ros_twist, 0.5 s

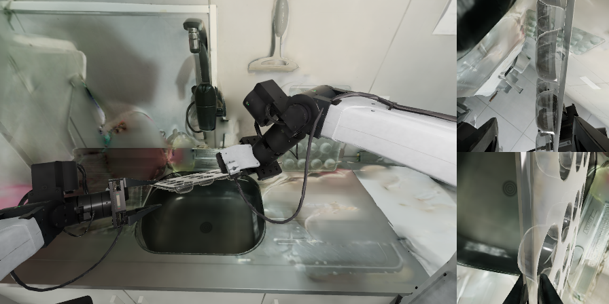R 297 -18 363, 31 40 -86, 79 39 46, 10. L 241 202 334, 49 -84 -24, 62 15 77, 55. Camera -60 17 693, 80 1 -60, 2 -100 1

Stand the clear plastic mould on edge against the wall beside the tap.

right_twist: {linear: {x: 0.000, y: 0.000, z: 0.000}, angular: {x: 0.00, y: 0.00, z: 0.00}}
right_gripper: {position: 0.000}
left_twist: {linear: {x: 0.033, y: -0.049, z: -0.013}, angular: {x: 0.01, y: 0.00, z: 0.00}}
left_gripper: {position: 0.056}
